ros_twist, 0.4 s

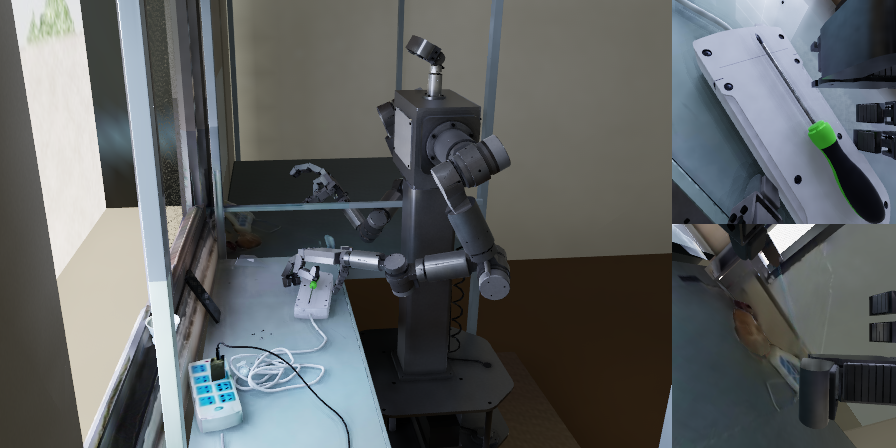R 360 -417 162, 93 3 -36, -15 94 -30, 124, tips -60 -28 152, -103 -169 146, -79 -190 142, -6 -90 64. L 353 110 37, 1 1 -100, 98 -21 1, 98, tips -60 62 142, -83 173 130, -61 199 127, -11 105 33. Camera 469 1838 865, -9 -93 -34, -99 10 0

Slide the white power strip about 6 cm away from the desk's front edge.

right_twist: {linear: {x: 0.000, y: 0.000, z: 0.000}, angular: {x: 0.00, y: 0.00, z: 0.00}}
right_gripper: {position: 0.124}
right_thumb: {thumb_x: 0.000, thumb_y: 0.000, thumb_z: 0.000}
right_index: {index_x: 0.000, index_y: 0.000, index_z: 0.000}
right_middle: {middle_x: 0.000, middle_y: 0.000, middle_z: 0.000}
right_ring: {ring_x: 0.000, ring_y: 0.000, ring_z: 0.000}
left_twist: {linear: {x: 0.002, y: 0.000, z: -0.011}, angular: {x: 0.00, y: 0.00, z: 0.00}}
left_gripper: {position: 0.082}
left_thumb: {thumb_x: 0.003, thumb_y: -0.002, thumb_z: 0.000}
left_index: {index_x: 0.001, index_y: -0.002, index_z: 0.000}
left_middle: {middle_x: 0.036, middle_y: -0.068, middle_z: 0.007}
left_ring: {ring_x: 0.000, ring_y: 0.000, ring_z: 0.000}
